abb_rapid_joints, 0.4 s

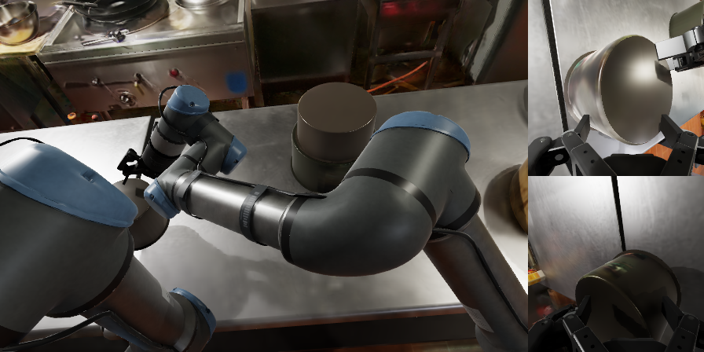R joints -32 -132 -70 -39 117 64, 460 408 168, -16 60 -78, -5 -80 -60, 88. L joints -28 -88 -116 -92 62 66, 379 475 171, 24 -58 -78, -3 -81 59, 88. Camera -18 -7 827, 61 12 -78, 7 -99 -10
T_ROB_R: MoveAbsJ [-32.3,-132.2,-69.9,-38.9,117.2,64.2], vmax, fine, tool0;
T_ROB_R: g_MoveTo 87.6;
T_ROB_L: MoveAbsJ [-27.6,-88.3,-116.1,-92.5,61.7,65.8], vmax, fine, tool0;
T_ROB_L: g_MoveTo 87.6;

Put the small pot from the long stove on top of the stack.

T_ROB_R: MoveAbsJ [-33.1,-130.7,-70.3,-40.0,118.2,63.1], vmax, fine, tool0;
T_ROB_L: MoveAbsJ [-29.6,-87.0,-115.9,-93.4,60.4,63.9], vmax, fine, tool0;
